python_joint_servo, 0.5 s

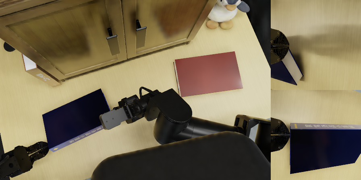R joints -2 -19 57 -111 49 45 58, 235 62 84, 8 44 -89, 98 11 14, 0. L joints 47 55 8 -110 165 -1 43, 200 346 84, 18 -38 -91, 98 13 15, 0. Camera 147 16 969, 17 -5 -98, -30 -95 0
right.servo_j([-0.034, -0.335, 1.000, -1.945, 0.847, 0.787, 1.013])
right.gripper.move(0.000)
left.servo_j([0.824, 0.951, 0.132, -1.923, 2.875, -0.022, 0.757])
left.gripper.move(0.000)

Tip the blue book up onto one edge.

right.servo_j([-0.014, -0.473, 0.749, -2.071, 0.543, 0.649, 1.159])
left.servo_j([0.723, 0.897, 0.162, -2.125, 2.934, -0.246, 1.058])
